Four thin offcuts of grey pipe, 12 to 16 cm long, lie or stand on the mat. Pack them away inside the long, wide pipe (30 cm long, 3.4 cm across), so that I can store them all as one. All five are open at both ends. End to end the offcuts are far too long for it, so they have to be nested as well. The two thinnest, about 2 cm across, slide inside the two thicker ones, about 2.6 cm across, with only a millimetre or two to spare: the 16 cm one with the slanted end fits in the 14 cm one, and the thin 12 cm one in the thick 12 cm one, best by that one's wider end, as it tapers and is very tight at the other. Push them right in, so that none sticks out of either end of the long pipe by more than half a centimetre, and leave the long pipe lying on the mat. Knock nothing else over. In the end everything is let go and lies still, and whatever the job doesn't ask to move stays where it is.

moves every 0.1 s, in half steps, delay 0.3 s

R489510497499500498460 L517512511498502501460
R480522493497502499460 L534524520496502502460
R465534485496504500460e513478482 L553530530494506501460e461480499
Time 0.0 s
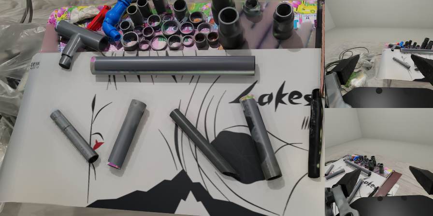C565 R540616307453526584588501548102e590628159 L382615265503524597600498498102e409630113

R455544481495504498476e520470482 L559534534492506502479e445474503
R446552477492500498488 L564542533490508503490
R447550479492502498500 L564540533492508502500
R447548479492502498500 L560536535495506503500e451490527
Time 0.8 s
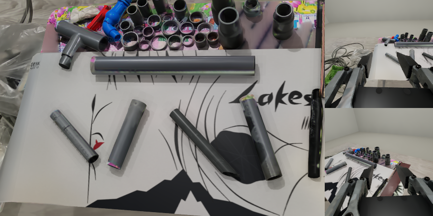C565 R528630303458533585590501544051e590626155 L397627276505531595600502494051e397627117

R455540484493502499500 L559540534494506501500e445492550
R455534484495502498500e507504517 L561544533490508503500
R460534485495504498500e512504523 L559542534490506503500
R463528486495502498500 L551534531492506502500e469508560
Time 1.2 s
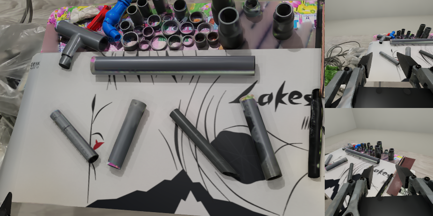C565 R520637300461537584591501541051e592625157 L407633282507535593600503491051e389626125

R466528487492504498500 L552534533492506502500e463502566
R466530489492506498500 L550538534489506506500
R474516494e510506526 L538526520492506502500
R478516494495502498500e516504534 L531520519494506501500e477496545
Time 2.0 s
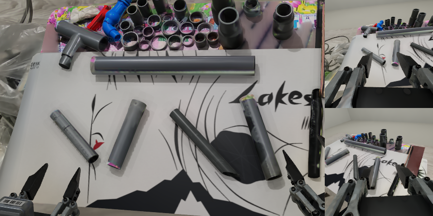C565 R509649296468546583594501535051e592629164 L425646293512547587598506483051e379629147

R481510494494504497500 L520518516490508508500
R484510495492504498500 L515514515490506508500
R486508496492506498500e502514549 L517514511489506506500e459450563
R487506498491506496500e525504575 L509510513489508506500e459444563
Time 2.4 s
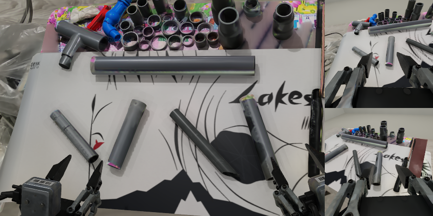C565 R505653295473552581595501531051e589634170 L432651296515554583597507478051e372625160

R486504499493504495500 L510510510489508506500
R487502500494504497500 L506508511490506508500
R489508497491506496500e508504569 L507508508489506506500e473444556
R491506500493504495500e506502570 L504508507488506507500e473438556
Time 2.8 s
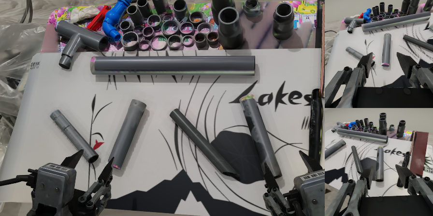C565 R503655294478559578597501526051e589637179 L435653298517561578596508473051e364616172

R489502501494504497500 L500506509490506508500
R494504501495504498500 L505506509490506508500
R494504501496502497500e505496543 L506508506489506506500e487442551
R498502501e520484546 L503504510491506505500e489448542
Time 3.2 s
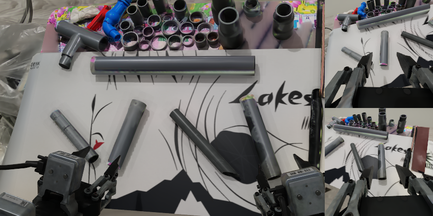C565 R501657293483564575598500522051e590638191 L437655299518567572594509468051e360607182

R499498503 L498504508494504506500
L497504504
Re509492513
Re509492513
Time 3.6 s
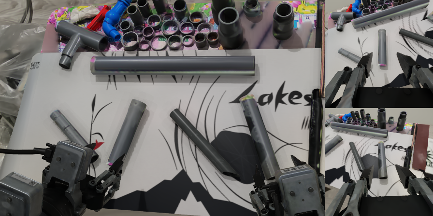C565 R501657293485566574598499521051e590638197 L439656301519572566593509464051e358598190

hold
hold
hold
R499516498 L499518507502500499500
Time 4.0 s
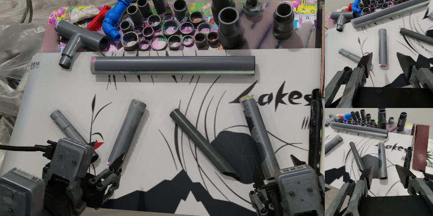C565 R500657293485566574598499521051e592637199 L439656301518573566592510463051e358598191

R497530495 L500534513505500497500
R496552500e528476526 L501560518507500496500
R493566508e528474535 L501572522507500496500e504502511
R497542511 L499552510e500488516
R498530508 L495536507
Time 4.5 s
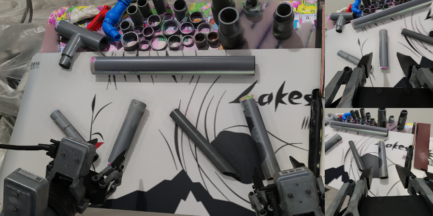C565 R500661293485565574598500520051e593636200 L439659304519570569592510463051e358598192

R498528513e511488519 L500528513
R500530512500500500460e511486524 L501532511500500500460
R499520510500498500460 L499526507500500500460
R497510504500498500460 L499514503500500500460e500486512
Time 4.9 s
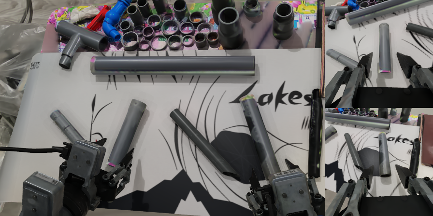C565 R499669295485566574598499520051e595633204 L439669307520568570593510464051e359598194

R501506502500500500476 L500508500499500498475e495480512
R502490499500500500475 L500492496498502501475
R502474499500500500476e508488523 L497476495498502501475
R496452500500494500490e512480534 L486444492501502502490
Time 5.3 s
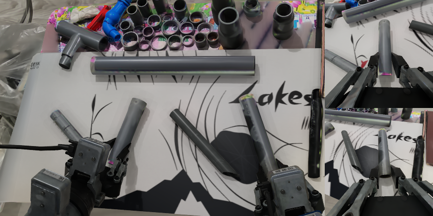C565 R499672296484566574598500521025e597632207 L439672308520568571593510464026e360598196

R486434503503488501490 L477416492505504504490
R480450502503484501490 L463418491507506508490
R475472500503480501490 L456436486508508510490e474444462
R476488497500478500490e532450542 L449450482506506511490e475444459
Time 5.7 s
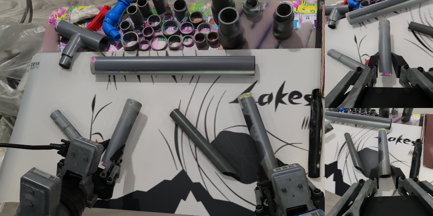C565 R498667296483567573597499524025e598629210 L437666307520569569592511463026e358594194

R476492497500476500490e535442547 L450454479507508512490
R475492500502474499490 L449456478507508512490
R476498497502476499490 L445458475506508511490
R477500499502476499490 L446456477506508511490
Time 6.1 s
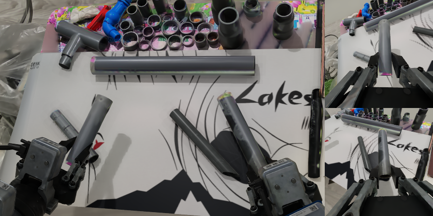C565 R494663295472566569593500537025e603623216 L427654304518567572589519459026e353584186

R476500497500474500490e521454530 L443454479507508512490
R477498499500476500490e518452533 L446456480507508512490
R472498499502472499490 L449460478510510515490
R466500496502466499490 L453462476512512518490
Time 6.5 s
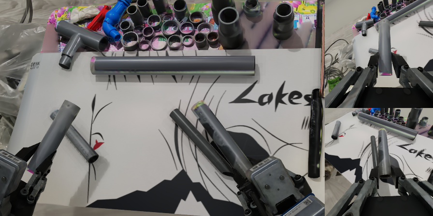C565 R487662294459566563584500554025e607615221 L416645300517566573585528455026e350577174

R468500499502464499490 L474480478513514520490
R467500502502464499490e502466533 L493492483514516522490
R467500502502464499490e498470538 L508504482513516520490
R467500502502464499490 L507506483513516520490
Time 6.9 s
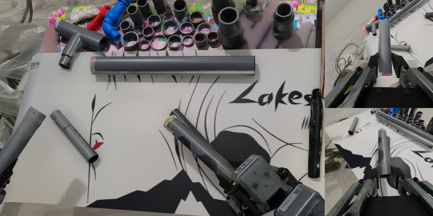C565 R480662292446566552570500572025e610607226 L405638296514562577577542452026e349572162

R467500502502464499490 L506506485510512515490
R466500500502464499490 L505506488507508508490
R464500501500464500490 L503504494
R464500501500466500490e473490551 L502502495
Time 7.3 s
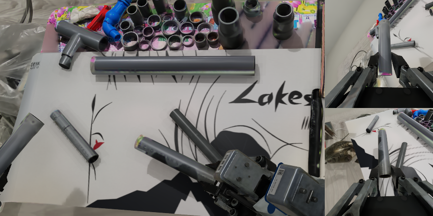C565 R472662290434566536547500588025e609603233 L405637294514556582564559450026e350571158

R466504505502468499490e471488550
R470510503502470499490
R480526504500482500490
R491540505500490500490
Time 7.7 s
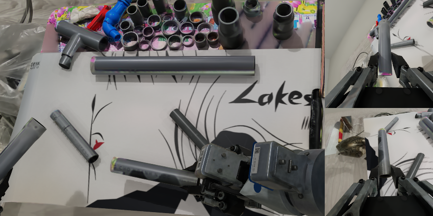C565 R465663288427566517523500597025e605603240 L405638293514554583561561449026e350571156

R497544499
R500540500
R502528499
R501518497
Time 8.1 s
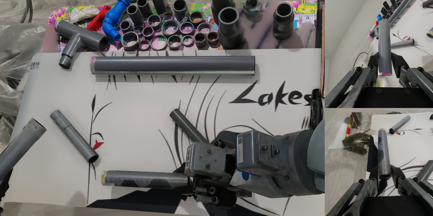C565 R461668289425566508510499599025e600604245 L405638293515554583561561449025e350571156

R499506498500500500517
R501504497500500500517e501488506
R505490497500500500515e506482506
R510472501502500499506
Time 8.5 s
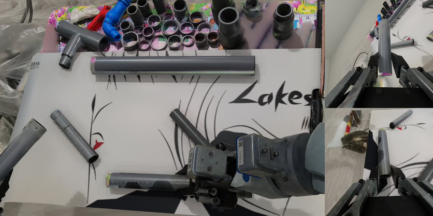C565 R461672289425566508510499600026e599605246 L405638292515554583561561449025e350571156

R508458502
R506456499
R506460499
R506468499
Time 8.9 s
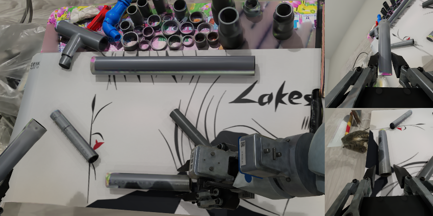C565 R462670289425566508510499599041e600602246 L405638292515554583561561449025e350571156

R504474500
R504482498
R504484498
R504484498e506478506
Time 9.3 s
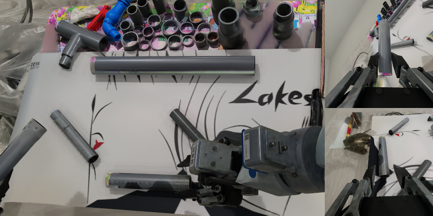C565 R463663289425566508510499599041e602599246 L405638292515554583561561449026e350571156

R503482501e506476506
R504482500
R504486498
R502492499
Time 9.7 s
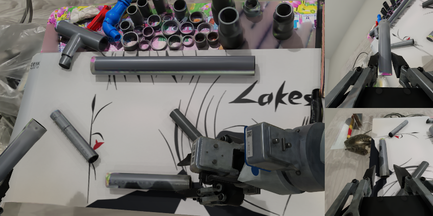C565 R464660288425566508510499599041e603597246 L405638292515554583561561449026e350571156

R500494500
hold
hold
hold
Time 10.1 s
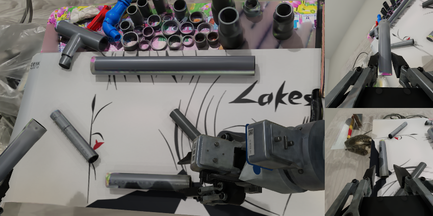C565 R465659288425566508510499599041e603596246 L405638292515554583561561449026e350571156

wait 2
R487500505498504501500
R471500509498506501500
R447500515499510503500
R435502519499514503500
R449504512498510501500
R449504512498512501500e463514527
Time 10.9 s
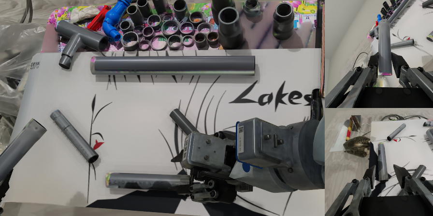C565 R461658290425565510513500599041e601597248 L405638292515554583561561449026e350571156

R443504520499518503500e456516531
R439502513499518503500
R448504513497520504500
R456504511497520504500
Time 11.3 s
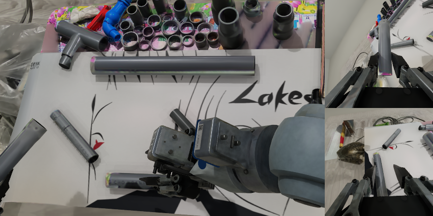C565 R449658294426564518524501597041e593603253 L405638292515554583561561449026e350571156

R462504509496518502500e464510522
R467504507497518504500e468498524
R472500511501520502500
R477504504498520501500
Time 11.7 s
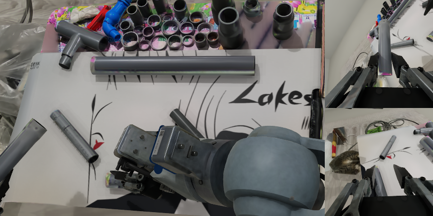C565 R439658297427563527537503593041e584609256 L405638292515554583561561449026e350571156

R476502497497518504500e470510512
R481504499497518504500e474502514
R482502501499518503500
R482500501497518504500
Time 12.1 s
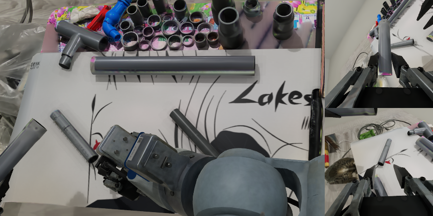C565 R434658299431562537551504586041e578611259 L405638292515554583561561449026e350571156

R485502497497518504500
R486502499497520504500e468512508
R485502497497520504500e466508509
R486500499499516503500
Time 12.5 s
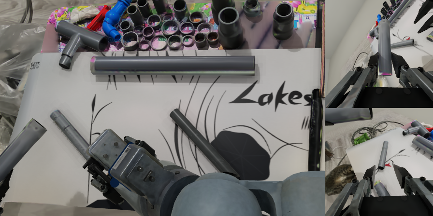C565 R431658301436561546562506578041e572614261 L405638292515554583561561449026e350571156

R487502500499516503500
R493506499498514501500
R494506497496510502500
R497504499
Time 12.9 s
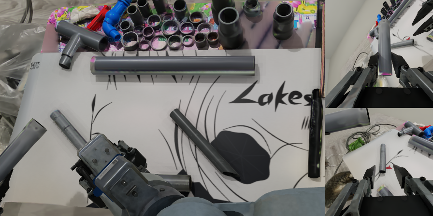C565 R429658301441560554572509569041e566616262 L405638292515554583561561449026e350571156

R497504499
hold
hold
hold
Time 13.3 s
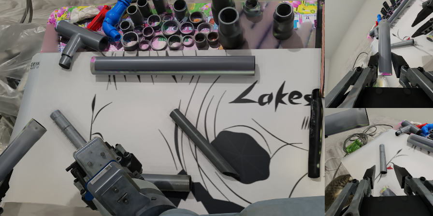C565 R428658301443560557575510565041e563619261 L405638292515554583561561449026e350571156

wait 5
R496512505
R489526508
R480546513
R474562519
R478558519
R485548515501498497500
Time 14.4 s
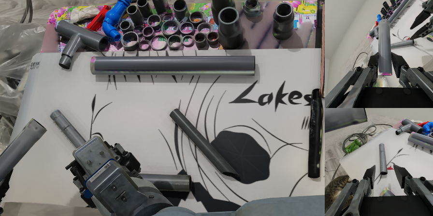C565 R426661302443560557576511564042e561620261 L405638292515554583561561449026e350571156

R489530508501498497460
R494522506499500498460e492512490
R496510502500500500470e497512490
R500508500500500500480
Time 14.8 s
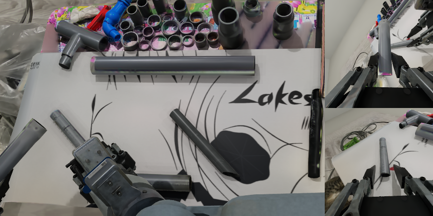C565 R422671305443560556575510565036e557622260 L405638292515554583561561449026e350571156

R502488499500500500480 L511500512500504500490
R502472499500500500480 L522500524501508502490
R514448501502494499490 L534498541503516501490
R529432507502490499490 L538498548503520501490
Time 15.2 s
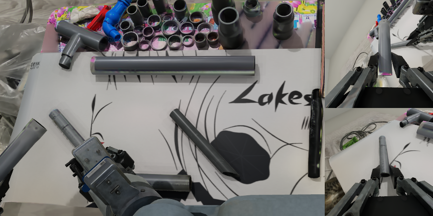C565 R421672306443560557576510565021e556623259 L406638293515554583561561449026e350571157

R526442511503494501490 L522498540502512504490
R536458508504490500490 L516496533502510504490
R555474504504484498490 L520498528503514501490
R570476516505484497490 L519498531503514501490
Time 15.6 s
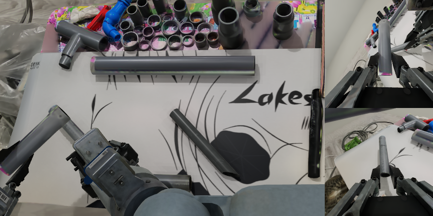C565 R425664306442561555574509567021e562620261 L413638299524554581554562443026e349573164

R568474511505482497490 L514500529502514504490
R569474510505482497490 L514498526504516503490
R571476513505482497490 L511498524503514501490
R543486508504488498490e545452496 L501500515501508502490
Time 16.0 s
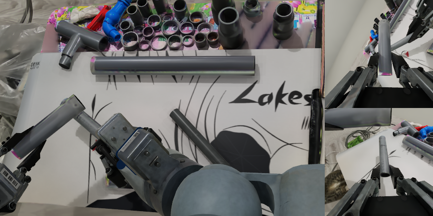C565 R436659308437560549566508575021e574612261 L418638304532553579547563438026e349574170

R544486510504490498490e543450495 L503500514501508502490
R555482504504484498490 L509500516501512502490
R576478518507484496490 L510500518503514501490
R573478513505482497490 L505500518503516501490
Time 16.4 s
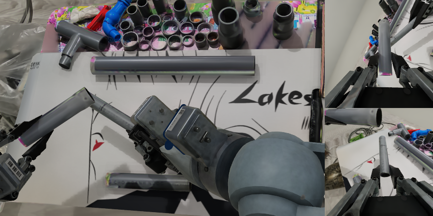C565 R447656309433560544558505581021e588602258 L421638307538552576541564435026e350575174

R572480511505480497490 L504502516501516502490
R565482515505484497490 L502500517502514504490
R567482518505482497490 L504500516504516503490
R569480514505476497490 L506502515503520501490e504514520
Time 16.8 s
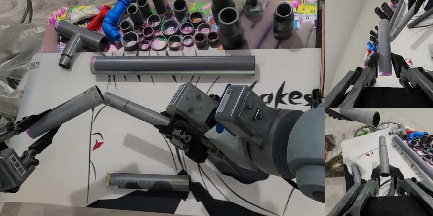C565 R460652310429560536546502589021e599592253 L424638310547552572533565432026e350575177

R553488517505486497490 L498502513503512501490e503512514
R543490515505486497490 L496500514503512501490
R543488504506476499490 L504500511503520501490
R551484518508476498490 L501500515503522501490
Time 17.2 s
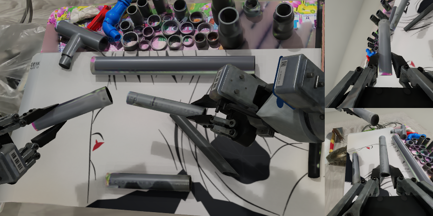C565 R472649312425560527533499594021e606585247 L426638311555551566523567429026e351576181

R539482517507478496490 L498500517503520501490
R510474510506482499490 L497500515503518501490
R491470509504486500490 L497500515503514501490
R481474503503488501490 L496498514503508501490
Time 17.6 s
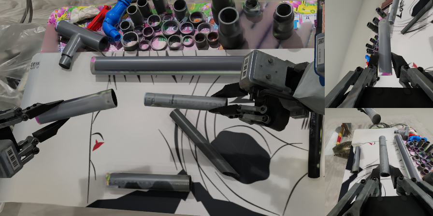C565 R480646312422560517517495598021e608581246 L428638312565550558512568428026e352577186

R487476505504492500490 L499498510503506501490
R493484504504494498490 L499498507503506501490
R492484502502494499490 L499498507501504502490
R490486503e492508507 L499498507500504500490
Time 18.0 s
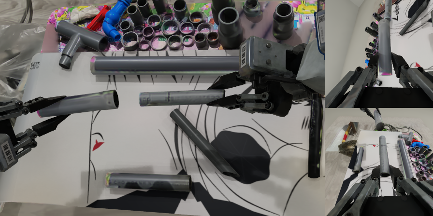C565 R479642313421560510507492599021e607581248 L428638314570549552505569428026e353578190

R490486503502496499490e492508507 L499496507502506499490
R490488499500494500490 L498498508
R493492499 L497498506500502500490
R499494503 L500498504
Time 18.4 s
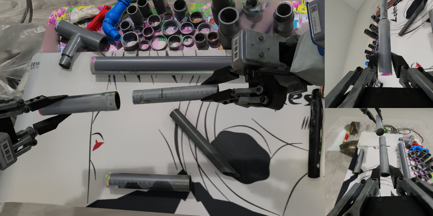C565 R477639314420560509504491600021e605581250 L429638314572549549501570428026e353578192

L498496505e502510499
L500496504e501510497
hold
hold
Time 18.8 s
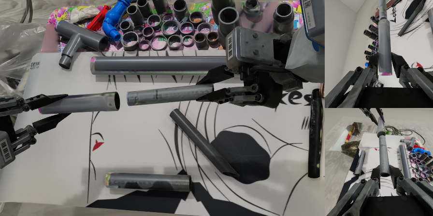C565 R476638313420560507502491600021e604581251 L429638315573549548500570428026e354578193

hold
hold
hold
hold
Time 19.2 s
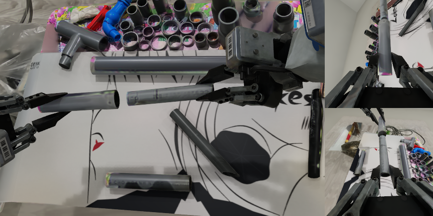C565 R476638313420560507502491600021e604581251 L429638315573549548500570429026e354579193

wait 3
R496504502501496506490
R494508506502494512490
R491524509498490522490
R487532509496486530490
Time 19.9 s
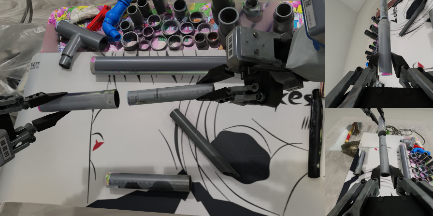C565 R476637314420559506501491600021e604582251 L429638315573549548500570429026e354579193

R489540517497488531490
R492540518498488533490
R492536518498488533490
R491538521497488531490
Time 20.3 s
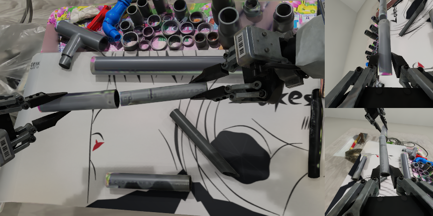C565 R473639314411546500495490599021e602586252 L429638315573549548500570429026e354579193

R494532519497492524490
R495526516498496517490e456550511
R494514510498498508490e474532503
R485508506
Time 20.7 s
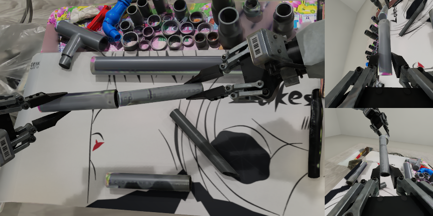C565 R471644317403522489486488598021e592597258 L429638315573549548500570429026e354579193

R486504503
R488504502
R493500499500502496490
R495498498501504493490
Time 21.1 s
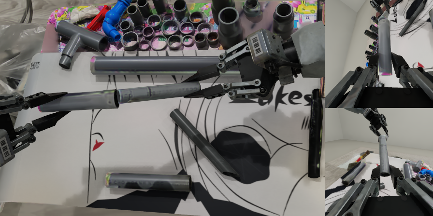C565 R469647319402516487485488598021e586603259 L429638315573549548500570429026e354579193

R501484493500508484490
R503478489500512475490
R502468483503512471490
R497466481503512471490
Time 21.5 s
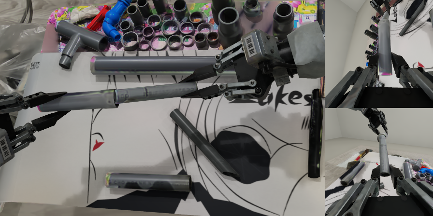C565 R468647319403521489487489599021e588601258 L428638315573549548500570429026e354579193

R494464481501512472490
R492464481501512472490e525470487
R490468482502512474490e514478492
R489468483503510476490
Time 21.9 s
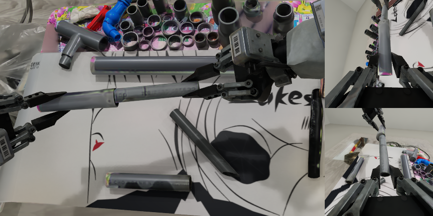C565 R470643317409542499495491600021e597591255 L428638315573549548501570429026e354579193

R486478487501506486490
R485484493502502495490
R491496496
R492496498
